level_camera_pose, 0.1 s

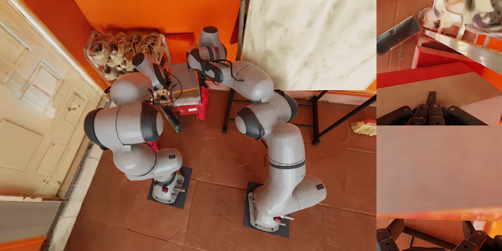R -37 919 726, -21 98 -1, -8 0 100, 88. L -226 903 707, 19 93 32, -7 -32 95, 0. Camera 1326, -11 91 41, 99 12 0
R491730431479598499492500600088 L444726427519593532493468595000

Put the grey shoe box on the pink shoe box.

R487728431477597499492499600088 L448724427521592532493469595000
